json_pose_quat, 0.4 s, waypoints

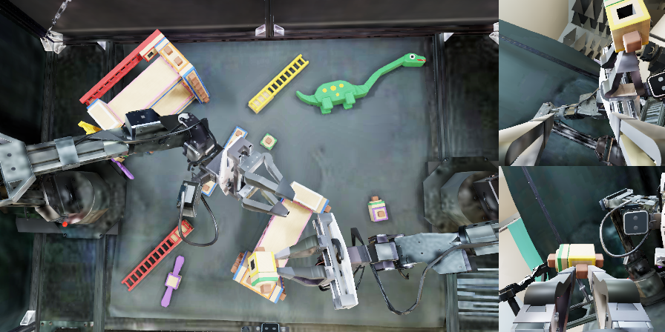R -106 -13 311, -7 97 22, 89 17 -43, 13. L -9 -20 326, -60 -78 18, -40 10 -91, 54. Camera -6 5 862, 10 6 -99, 0 -100 -6
{"right": {"position": [-0.106, -0.013, 0.311], "rotation": [0.680, -0.517, -0.347, -0.387], "gripper": 0.013}, "left": {"position": [-0.009, -0.020, 0.326], "rotation": [0.382, -0.088, -0.634, 0.666], "gripper": 0.054}}

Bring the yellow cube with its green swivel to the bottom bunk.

{"right": {"rotation": [0.680, -0.516, -0.348, -0.387], "gripper": 0.000}, "left": {"position": [-0.038, 0.040, 0.308], "rotation": [0.593, -0.150, -0.581, 0.536]}}
